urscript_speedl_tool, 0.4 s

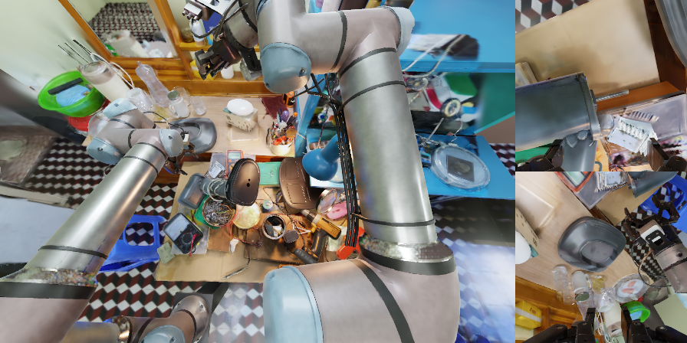R -149 274 438, -67 68 29, -62 -29 -73, 30. L -308 602 299, 36 92 -17, 37 2 93, 87. Camera 790, -1 91 41, 100 2 0

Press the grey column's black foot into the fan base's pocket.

speedl(in_tool([0.000, 0.000, 0.000, 0.00, 0.00, 0.00]), a=5) # right
rq_move(168) # right
speedl(in_tool([-0.031, -0.021, 0.023, 0.07, -0.09, 0.10]), a=5) # left
rq_move(30) # left
